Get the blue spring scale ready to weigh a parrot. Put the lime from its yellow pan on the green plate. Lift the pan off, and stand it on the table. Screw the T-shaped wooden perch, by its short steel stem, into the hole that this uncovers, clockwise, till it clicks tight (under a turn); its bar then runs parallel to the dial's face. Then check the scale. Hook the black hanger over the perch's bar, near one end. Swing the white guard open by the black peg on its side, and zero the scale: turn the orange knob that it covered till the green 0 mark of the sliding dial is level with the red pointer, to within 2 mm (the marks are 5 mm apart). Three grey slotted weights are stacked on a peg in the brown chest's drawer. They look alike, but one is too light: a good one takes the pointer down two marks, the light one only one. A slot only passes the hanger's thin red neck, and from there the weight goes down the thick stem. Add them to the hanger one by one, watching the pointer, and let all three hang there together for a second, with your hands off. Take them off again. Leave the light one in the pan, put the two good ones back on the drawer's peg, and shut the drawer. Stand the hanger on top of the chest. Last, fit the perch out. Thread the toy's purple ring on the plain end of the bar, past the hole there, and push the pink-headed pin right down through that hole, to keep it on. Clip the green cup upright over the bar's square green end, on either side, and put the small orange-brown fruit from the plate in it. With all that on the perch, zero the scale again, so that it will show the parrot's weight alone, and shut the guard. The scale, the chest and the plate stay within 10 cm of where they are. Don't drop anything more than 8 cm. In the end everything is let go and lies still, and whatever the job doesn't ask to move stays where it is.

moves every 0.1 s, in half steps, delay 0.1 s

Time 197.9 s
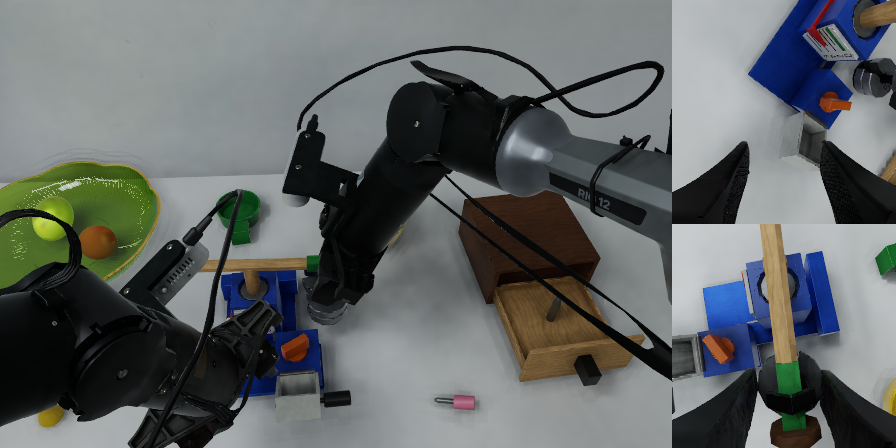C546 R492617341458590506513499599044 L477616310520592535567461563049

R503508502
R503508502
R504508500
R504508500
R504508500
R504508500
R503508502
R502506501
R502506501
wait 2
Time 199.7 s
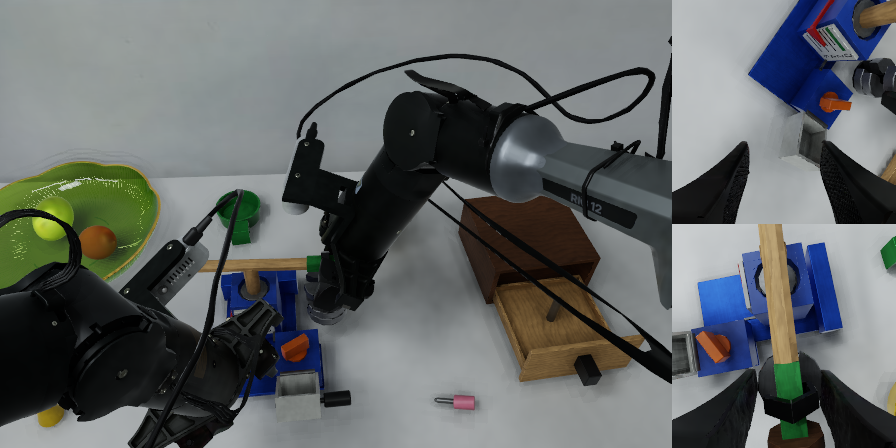C546 R492620341459591506513499599044 L477616310520592535567461563049

R500522500
R498514499
R498508499
R498504499
R498504499
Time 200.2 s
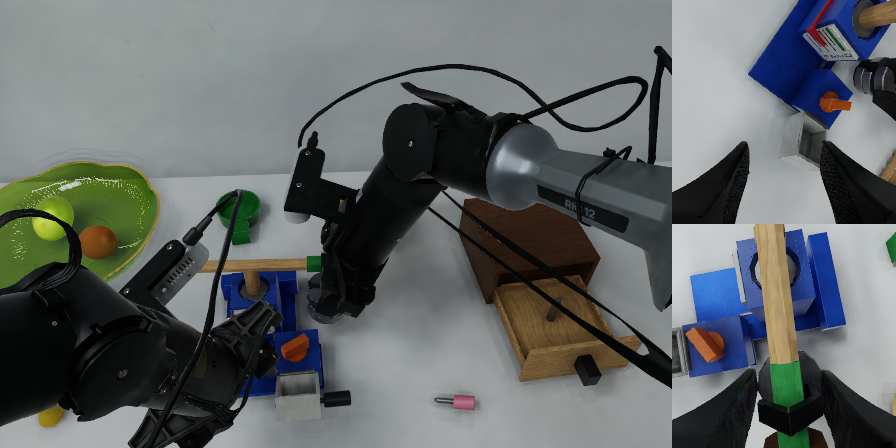C546 R492622342460591506513499599044 L477616310520592535567461563049

R498504499
R498504499
hold
hold
hold
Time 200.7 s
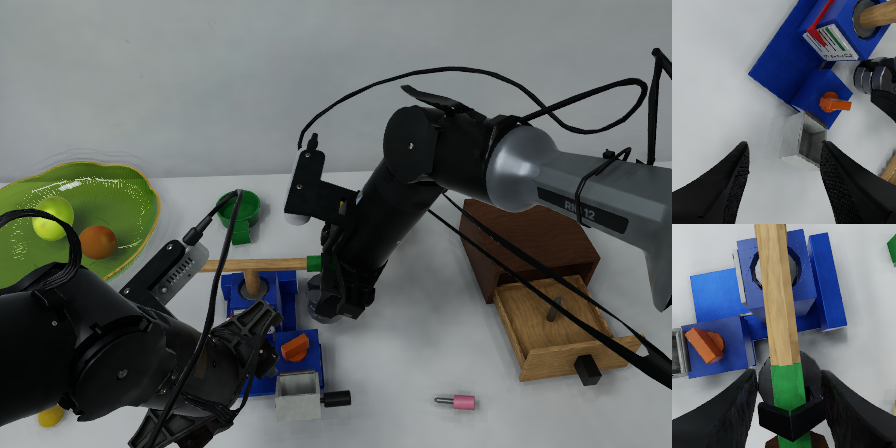C546 R492623341459591506512499599044 L477616310520592535567461563049

hold
R500500500500500500514
R500500500500500500513
R500500500500500500509
hold
hold
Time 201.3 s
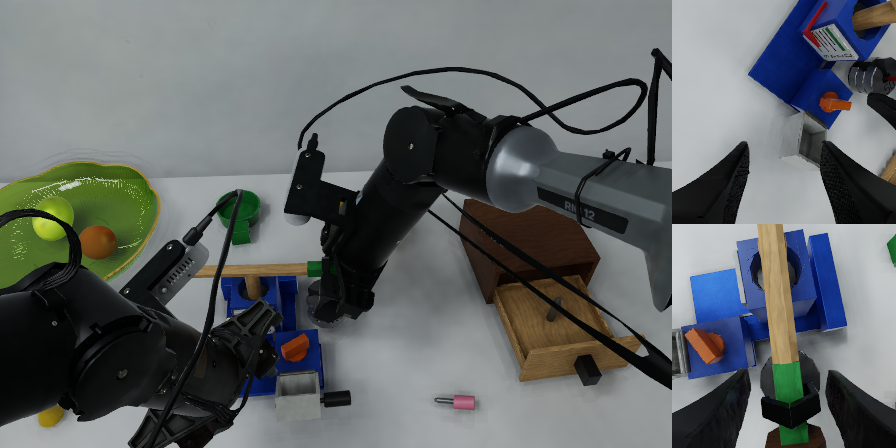C546 R492623341459591506512499599054 L477616310520592535567461563049

hold
R515496498500500504500
R531492495500500507500
R539486497502500508500
R537478504504502509500
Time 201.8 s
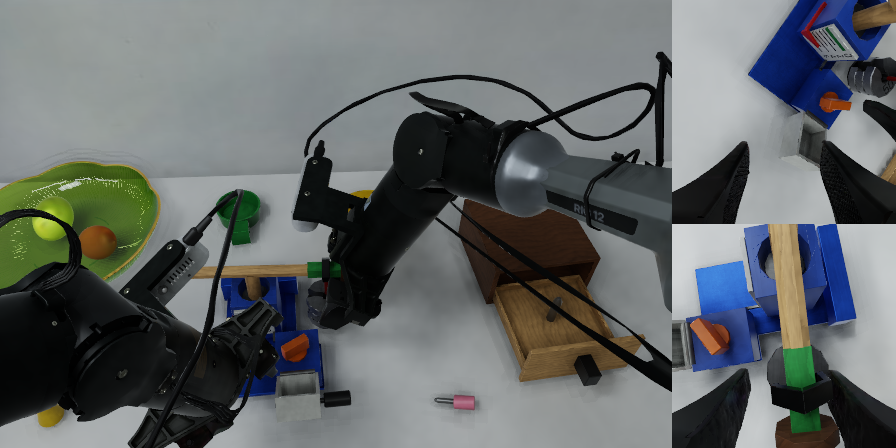C546 R494624340458591505512500599055 L477616310520592535567461563049

R532478505504502509500
R526480504505502508500
R521482503503502507500
R521484503503502507500
R521484503503502507500
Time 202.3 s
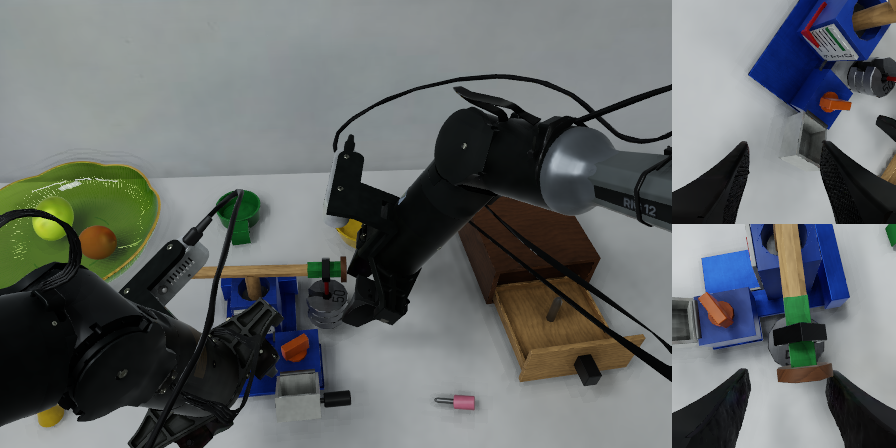C546 R500622340454588506512500599055 L477616310520592535567461563049

R521484503503502507500
R516486505
R509486505
R507488504
R505488503
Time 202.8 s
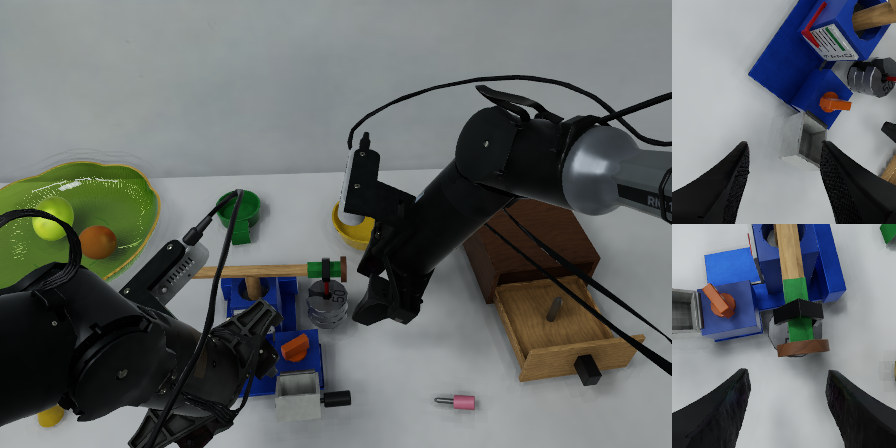C546 R502621339451587506512500599055 L477616310520592535567461563049

R505490503
R506490506
R504490505
R504490505
R504490505
R504490505
R504490505
R504490505
R503492502
R502496501
hold
